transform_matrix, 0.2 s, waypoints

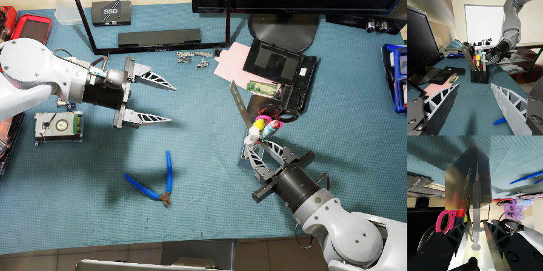R 287 -109 120, 72 64 -28, -65 76 7, 22. L 348 64 152, -4 -94 -34, -100 5 0, 62. Camera 103 -21 807, 28 2 -96, 7 -100 0
right matrix: -0.257 -0.645 0.720 0.287 -0.130 0.761 0.636 -0.109 -0.958 0.070 -0.279 0.120; gripper: 0.022
left matrix: -0.013 -0.999 -0.043 0.348 -0.342 0.045 -0.939 0.064 0.940 0.002 -0.342 0.152; gripper: 0.062

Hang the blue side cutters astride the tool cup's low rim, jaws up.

right matrix: -0.258 -0.644 0.720 0.287 -0.129 0.762 0.635 -0.109 -0.957 0.071 -0.280 0.120; gripper: 0.028
left matrix: -0.016 -0.999 -0.043 0.348 -0.342 0.046 -0.939 0.064 0.940 0.000 -0.342 0.152
